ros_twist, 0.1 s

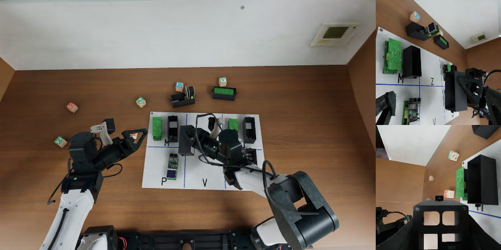R 342 -14 144, 59 76 -26, 5 -36 -93, 40. L 310 150 200, 67 -64 -37, -9 -57 82, 94. Camera -6 -3 899, 45 -2 -89, -3 -100 0

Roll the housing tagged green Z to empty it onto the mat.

right_twist: {linear: {x: 0.124, y: 0.028, z: 0.129}, angular: {x: 0.82, y: -0.03, z: 0.10}}
right_gripper: {position: 0.027}
left_twist: {linear: {x: 0.006, y: -0.123, z: -0.004}, angular: {x: -0.83, y: 0.05, z: -0.14}}
left_gripper: {position: 0.094}
